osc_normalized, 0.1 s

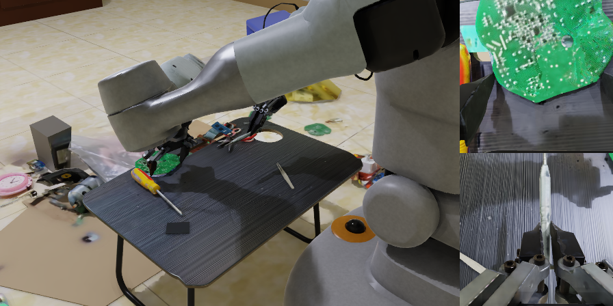R 434 -25 105, -1 67 -75, 100 0 -1, 8. L 577 133 7, 35 -3 -94, -7 -100 0, 90. Camera -274 767 658, 61 -62 -50, -71 -70 0

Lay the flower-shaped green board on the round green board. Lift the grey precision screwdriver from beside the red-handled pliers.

[0.001, 0.001, 0.004, 0.000, 0.000, 0.000, 1.00, 0.000, 0.000, 0.000, 0.002, -0.001, -0.004, -0.08]
